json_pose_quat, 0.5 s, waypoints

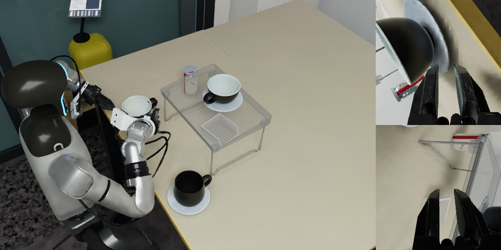R 302 32 149, 58 61 -54, 46 30 83, 15. L 241 262 40, 57 -59 -58, -28 52 -80, 16. Camera -50 -730 1020, 36 58 -73, 85 -52 1
{"right": {"position": [0.302, 0.032, 0.149], "rotation": [0.147, 0.376, 0.794, 0.455], "gripper": 0.015}, "left": {"position": [0.241, 0.262, 0.040], "rotation": [0.205, -0.266, 0.848, -0.409], "gripper": 0.016}}

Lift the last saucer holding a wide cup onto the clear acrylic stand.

{"right": {"position": [0.261, 0.108, 0.039], "rotation": [0.157, 0.152, 0.877, 0.429]}}
